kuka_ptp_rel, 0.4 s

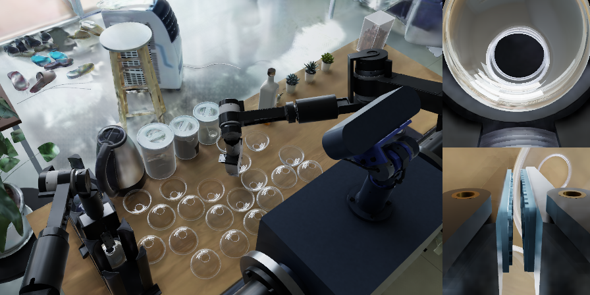R joints -18 91 -49 55 84 15, 518 -182 39, 23 -28 -93, 59 -72 36, 4. L joints 11 57 -63 97 -81 -27, 505 320 52, 1 3 -100, 6 100 3, 83. Camera -120 393 1114, 53 -42 -74, -62 -79 0

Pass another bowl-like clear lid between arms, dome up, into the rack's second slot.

R: PTP_REL {A1 1.25, A2 -0.53, A3 -1.37, A4 1.01, A5 1.07, A6 0.23}
R: GRIP(3.5)
L: PTP_REL {A1 -1.23, A2 -0.42, A3 -0.89, A4 -0.56, A5 -1.11, A6 -0.29}
L: GRIP(84.4)
